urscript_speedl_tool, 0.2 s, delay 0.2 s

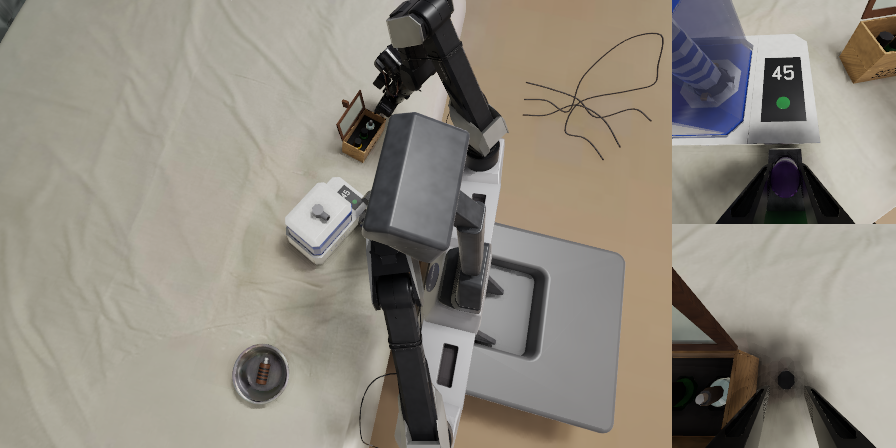R 136 1001 668, -29 94 18, 51 0 86, 32. L 95 981 317, -26 94 21, 66 1 76, 24. Camera 1051, 0 96 29, 100 0 0

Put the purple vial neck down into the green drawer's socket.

speedl(in_tool([0.000, 0.000, 0.000, 0.00, 0.00, 0.00]), a=5) # right
rq_move(167) # right
speedl(in_tool([-0.005, -0.001, 0.011, 0.00, 0.00, 0.00]), a=5) # left
rq_move(222) # left
